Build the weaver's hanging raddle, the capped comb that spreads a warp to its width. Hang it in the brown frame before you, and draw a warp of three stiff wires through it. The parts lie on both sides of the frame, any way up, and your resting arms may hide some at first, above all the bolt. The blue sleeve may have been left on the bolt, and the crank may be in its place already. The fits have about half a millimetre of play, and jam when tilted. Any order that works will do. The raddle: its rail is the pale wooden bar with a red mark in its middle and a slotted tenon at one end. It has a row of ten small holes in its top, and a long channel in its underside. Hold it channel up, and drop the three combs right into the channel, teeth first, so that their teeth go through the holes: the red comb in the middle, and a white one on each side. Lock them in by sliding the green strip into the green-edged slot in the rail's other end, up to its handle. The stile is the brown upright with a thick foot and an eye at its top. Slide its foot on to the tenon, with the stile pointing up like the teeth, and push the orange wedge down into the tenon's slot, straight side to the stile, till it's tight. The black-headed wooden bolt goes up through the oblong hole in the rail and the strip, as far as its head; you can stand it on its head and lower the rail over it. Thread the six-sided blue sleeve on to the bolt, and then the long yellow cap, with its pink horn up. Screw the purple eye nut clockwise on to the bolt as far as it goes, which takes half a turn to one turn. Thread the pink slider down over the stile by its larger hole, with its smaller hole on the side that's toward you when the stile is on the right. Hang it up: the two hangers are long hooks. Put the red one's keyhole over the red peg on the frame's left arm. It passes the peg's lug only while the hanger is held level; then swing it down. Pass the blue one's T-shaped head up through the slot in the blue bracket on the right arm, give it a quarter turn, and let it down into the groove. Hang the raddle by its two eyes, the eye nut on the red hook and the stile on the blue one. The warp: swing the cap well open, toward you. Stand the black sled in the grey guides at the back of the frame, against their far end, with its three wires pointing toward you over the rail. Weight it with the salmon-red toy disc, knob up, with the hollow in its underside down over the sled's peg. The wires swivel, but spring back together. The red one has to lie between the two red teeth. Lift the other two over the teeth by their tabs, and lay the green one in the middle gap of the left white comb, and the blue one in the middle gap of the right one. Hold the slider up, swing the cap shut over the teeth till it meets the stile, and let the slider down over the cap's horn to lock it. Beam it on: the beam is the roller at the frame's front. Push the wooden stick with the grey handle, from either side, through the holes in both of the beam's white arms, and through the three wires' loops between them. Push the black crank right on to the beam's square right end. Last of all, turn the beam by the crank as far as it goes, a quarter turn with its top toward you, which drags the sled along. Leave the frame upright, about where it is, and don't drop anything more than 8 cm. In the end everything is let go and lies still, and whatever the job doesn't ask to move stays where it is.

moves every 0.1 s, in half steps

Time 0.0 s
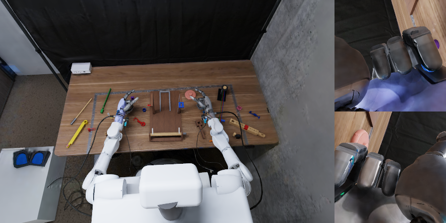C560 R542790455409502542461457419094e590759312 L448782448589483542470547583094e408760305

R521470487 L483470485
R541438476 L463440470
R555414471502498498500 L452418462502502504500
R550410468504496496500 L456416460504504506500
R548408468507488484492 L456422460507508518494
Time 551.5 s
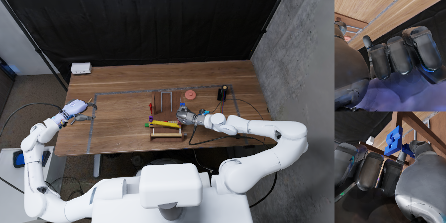C560 R521770417487527595599495515009e620681333 L395752400537591520510475596033e374722279

R502510498
R504516494502502504494
R506518494
R506516494
R506516494
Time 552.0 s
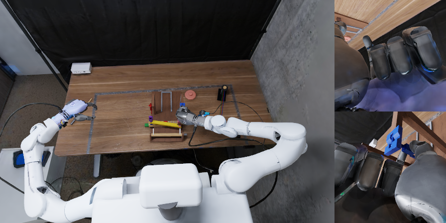C560 R521770417487524596599498514009e620683333 L395752400537591520510475596033e374722279

R506514494
R506516494
R506516494
R506516494
R506514494
R506514494
R506512494
R506512494
R506512494
R506512494
R506512494
R504512496
R504510496
R504510496
R504510496
R504510496
R504510496
R504510496
R504508496
R504508496
R502508498
R502508498
R502508496
R502508498
R502508498
R502506498
R502506498
R502506498
R502506498
R502506498
R502506498
R502506498
R502504498
R502504498
R502504498
R502504498
R502504498
R502504498
R502506498
R504508496500502502494
R504508496
hold
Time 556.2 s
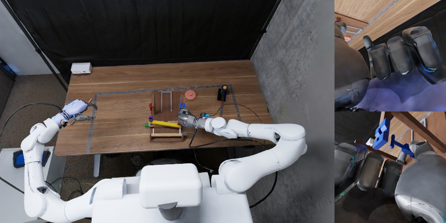C560 R523775415489527596599498512009e620684332 L395752400537591520510475596033e374722279

R494486506
R494484508
R496488506
R496492504
R496494504
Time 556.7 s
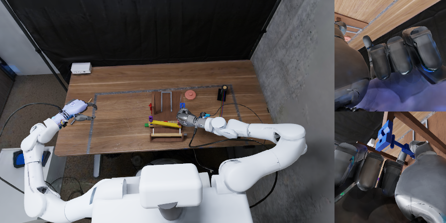C560 R522773416489526596599498512009e620684332 L395752400537591520510475596033e374722279

R496494502
R498494502
R498494502
R496494502
R496496502
R498496500
R498494500
R496494502
R496496500
R496496500
R496496500
R494494500
R492492502
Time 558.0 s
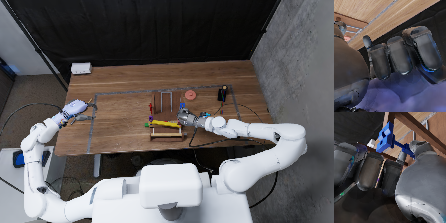C560 R522773416489525596599498512009e621684332 L395752400537591520510475596033e374722279

R492492502
R492492502
R494494500
R494494500
R494494500
R494494500
R494494500
R496496500
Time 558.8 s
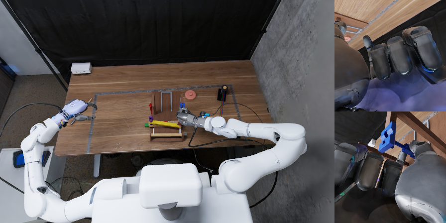C560 R522772416488525596599498512009e620684333 L395752400537591520510475596033e374722279

hold
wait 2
R500496498
R502492496
R504492496
R500486498
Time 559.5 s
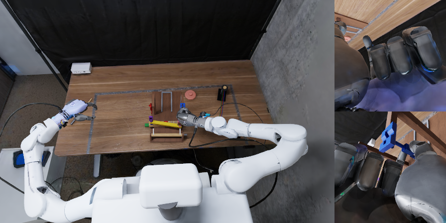C560 R522772415489526596599498512009e621684332 L395752400537591520510475596033e374722279

R498482502
R498478504
R496478506
R496480508
R494480508
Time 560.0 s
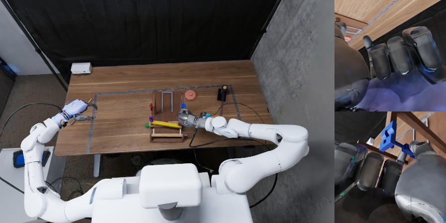C560 R523772414489527596599497512009e621683330 L395752400537591520510475596033e374722279

R494480508
R494480510
R494480510
R494480508
R494480508
R494480510
R494480510
R494480508
R494480508
R494480510
R494486510506502504494
R496492508506502504494
R498496508
R498502506
R500502506
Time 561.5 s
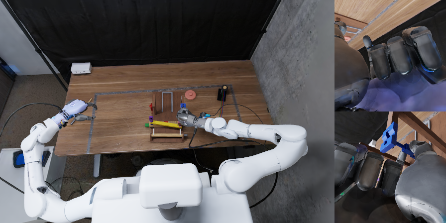C560 R522772415489525596599499512009e621684331 L395752400537591520510475596033e374722279

hold
hold
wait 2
R500498500500502500494
R500494500
R500492498
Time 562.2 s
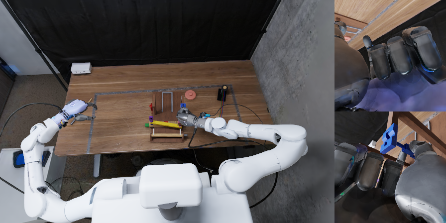C560 R522772416490524596599499511009e621684331 L395752400537591520510475596033e374722279

R500490500
R502488502
R500486502
R500486502
R498486504
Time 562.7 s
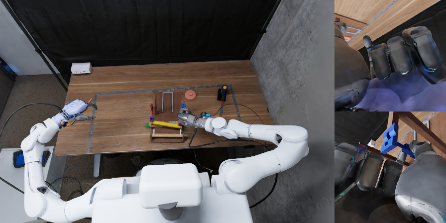C560 R523772415490526596599498511009e621684330 L395752400537591520510475596033e374722279

R496486506
R496486506
R496486506
R496486506
R496486506
R496488506
R498490504
hold
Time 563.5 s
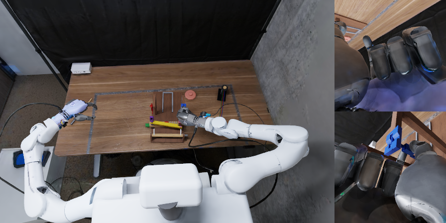C560 R523770416490525596599499510009e622684330 L395752400537591520510475596033e374722279

hold
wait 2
R502506498502502502494
R502512496
R504518494500502502494
R506520494
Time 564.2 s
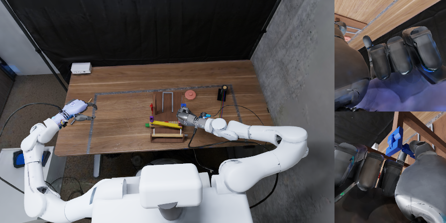C560 R522770416491522597600501509009e622685330 L395752400537591520510475596033e374722279

R506520492
R506518494
R506516494
R506516494
R506516494
R506516494
R506516494
R506516494
R506514496
R504512496
R504510496
R504510496
R504510496
R504510496
R504510496
R504510496
R504508496
R504508496
R504508496
R504508496
R504508496
R504508496
R504508496
R504508496
R502508498
R502508498
R502508496
R502506498
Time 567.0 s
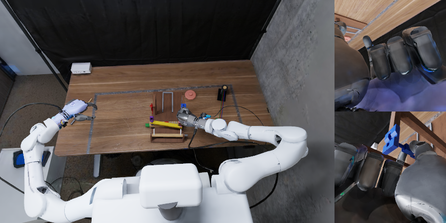C560 R523771415491522597600501510009e622685330 L395752400537591520510475596033e374722279

R502506498
R502506498
R502506498
R502506498
R502506498
R502506498
R502504498
R502504498
R502504498
R504508498
R504510496500502500494
R504510496
R502506496
R496492504
R496488506
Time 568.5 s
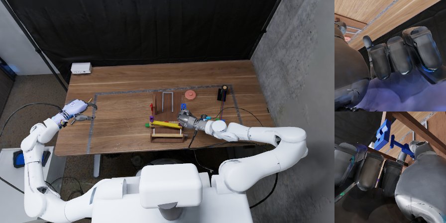C560 R524774414492524597600500508009e622686330 L395752400537591520510475596033e374722279

R496488506
R496488506
R496488506
R494488504
R496490504
R496492502
R496494502
R496494502
R496494502
R498496502
R498496502
R498496502
R496496500
R496496500
R498496500
R498496500
R498496500
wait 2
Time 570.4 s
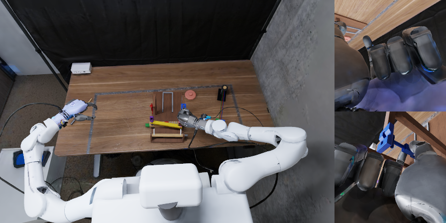C560 R524773415492523597600500508009e622686330 L395752400537591520510475596033e374722279

hold
hold
hold
R498500500
R496498502
R496498502
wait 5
R500496498
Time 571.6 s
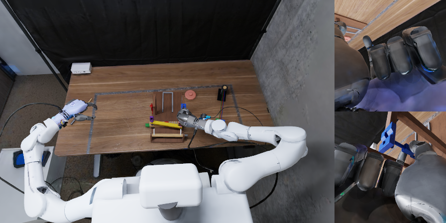C560 R523772415492523597600500509009e621686330 L395752400537591520510475596033e374722279

R498494498
R500490500
R500490500
R498486500
R498484500
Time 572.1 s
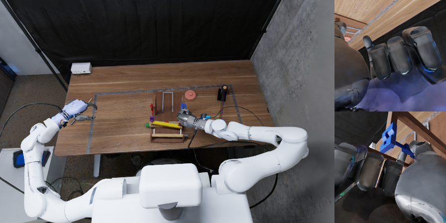C560 R523772414492524597600499508009e622685330 L395752400537591520510475596033e374722279

R496484502
R494484504
R494484506
R494484506
R494484506
R494484506
R494484506
R494486504
R496486504
